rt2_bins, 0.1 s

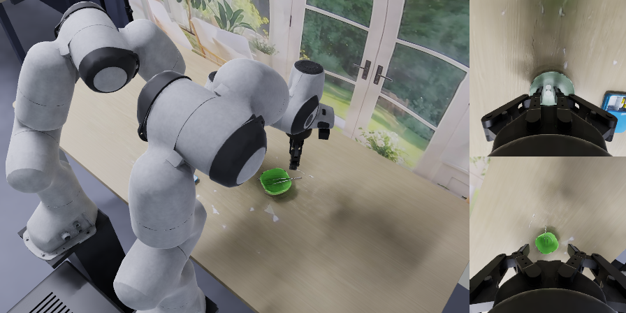R 502 -230 176, 0 1 -100, -85 -52 0, 85. L 491 29 24, 3 1 -100, -100 -8 -3, 24. Camera -221 -588 1122, 50 40 -77, 62 -78 0

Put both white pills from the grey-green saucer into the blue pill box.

0 128 128 128 128 128 128 0 128 128 128 128 128 128 185
